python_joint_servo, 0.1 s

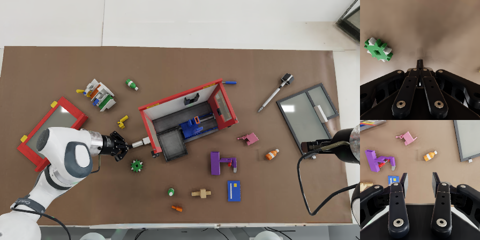R joints 14 -18 -8 -112 -3 94 5, 457 -360 340, 0 0 -100, 6 -100 0, 40. L joints -11 4 -3 -139 -49 135 -87, 459 222 21, -5 -53 -85, 91 32 -26, 0. Camera 451 20 890, 14 -2 -99, 0 -100 2
right.servo_j([0.246, -0.320, -0.138, -1.950, -0.056, 1.638, 0.086])
right.gripper.move(0.040)
left.servo_j([-0.193, 0.068, -0.058, -2.422, -0.851, 2.359, -1.513])
left.gripper.move(0.000)

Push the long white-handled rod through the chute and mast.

left.servo_j([-0.201, 0.080, -0.066, -2.407, -0.857, 2.367, -1.526])
